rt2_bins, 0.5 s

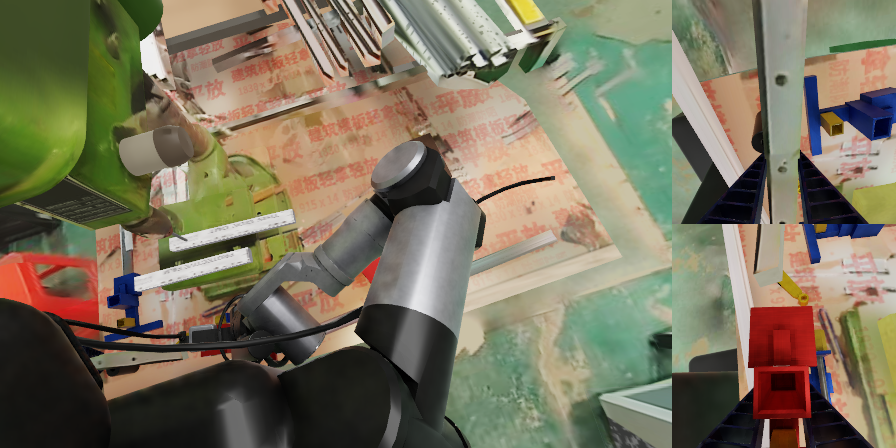R 154 31 99, 6 60 -79, 99 -16 -4, 31. L 198 327 107, 12 2 -99, 97 -19 11, 31. Camera 74 -247 843, 31 1 -95, -31 -94 -11

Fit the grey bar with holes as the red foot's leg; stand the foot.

0 127 146 127 120 128 139 255 117 135 129 133 144 143 255
